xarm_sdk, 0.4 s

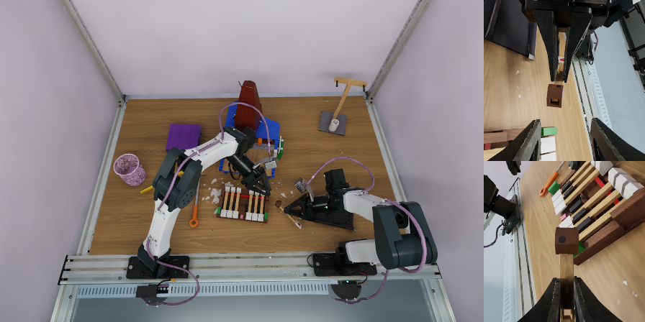R 168 -129 76, -1 92 -40, 67 -29 -68, 9. L 222 -58 121, -60 -67 -44, -70 17 69, 36. Camera -146 26 968, 50 0 -87, -1 -100 -1
right.set_servo_cartesian([168.4, -129.5, 76.4, -120.3, -37.6, 20.5])
right.set_gripper_position(89)
left.set_servo_cartesian([222.3, -58.2, 121.2, 122.6, -34.9, -62.2])
left.set_gripper_position(342)

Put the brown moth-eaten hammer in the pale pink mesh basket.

right.set_servo_cartesian([162.3, -124.2, 89.8, -113.7, -39.4, 18.3])
right.set_gripper_position(0)
left.set_servo_cartesian([218.7, -60.0, 121.2, 119.6, -35.7, -59.9])
left.set_gripper_position(338)
